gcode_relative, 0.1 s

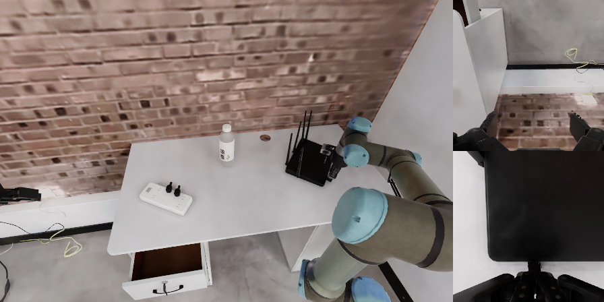R 465 -593 15, 3 4 -100, 76 -65 0, 1. L 376 529 241, 48 -2 -88, 2 100 -1, 88. Camera -117 -16 817, 72 -12 -69, -16 -99 0

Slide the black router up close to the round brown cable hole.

T1 G91 G1 X0.7 Y2.4 Z-0.1 A-0.1 B0.0 C-0.6 S0.0
